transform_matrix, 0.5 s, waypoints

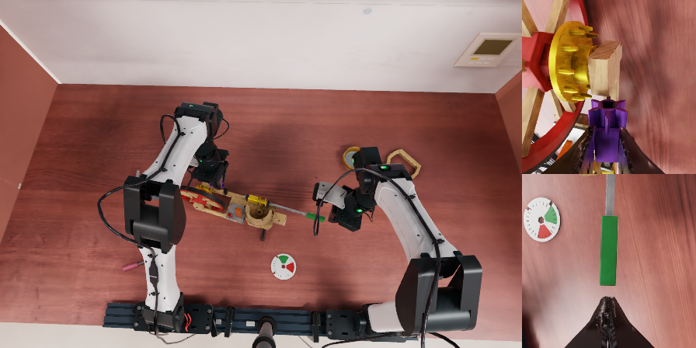R 259 -161 112, -13 35 -93, 94 -26 -23, 0. L 353 154 106, -30 -15 -94, 92 -31 -24, 16. Camera 47 17 934, 38 2 -93, 4 -100 -1
right matrix: 0.326 0.936 -0.132 0.259 0.898 -0.262 0.354 -0.161 0.297 -0.234 -0.926 0.112; gripper: 0.000
left matrix: 0.254 0.921 -0.297 0.353 0.939 -0.308 -0.153 0.154 -0.233 -0.240 -0.942 0.106; gripper: 0.016

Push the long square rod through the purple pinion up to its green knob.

right matrix: 0.328 0.936 -0.132 0.259 0.897 -0.265 0.353 -0.161 0.295 -0.234 -0.926 0.112
left matrix: 0.254 0.915 -0.315 0.354 0.938 -0.312 -0.152 0.156 -0.237 -0.257 -0.937 0.102; gripper: 0.000
